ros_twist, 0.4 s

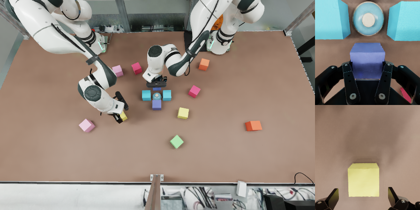R 599 -250 81, 0 0 -100, 83 56 0, 88. L 365 8 54, 0 0 -100, 2 -100 0, 55. Camera 830 28 935, -33 -2 -94, 0 100 -2

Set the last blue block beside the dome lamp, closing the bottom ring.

right_twist: {linear: {x: 0.001, y: 0.003, z: -0.003}, angular: {x: 0.00, y: 0.00, z: 0.01}}
right_gripper: {position: 0.088}
left_twist: {linear: {x: 0.000, y: 0.000, z: 0.000}, angular: {x: 0.00, y: 0.00, z: 0.00}}
left_gripper: {position: 0.014}
